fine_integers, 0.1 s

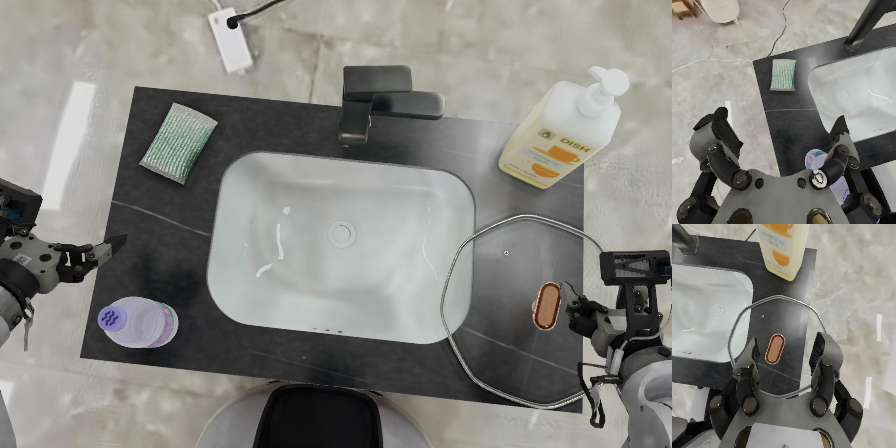R 342 -341 168, 69 9 -72, 14 -99 1, 74. L 356 350 204, 79 -20 -58, -26 -97 -1, 121. Camera 231 -4 900, 21 2 -98, 11 -99 0
34244,-34079,16822,-28659,-2025,-11630,7377,35586,34967,20391,26712,-3586,13878,12060

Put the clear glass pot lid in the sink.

33797,-33167,15983,-29522,-616,-10357,7209,35586,34967,20391,26712,-3586,13878,12060
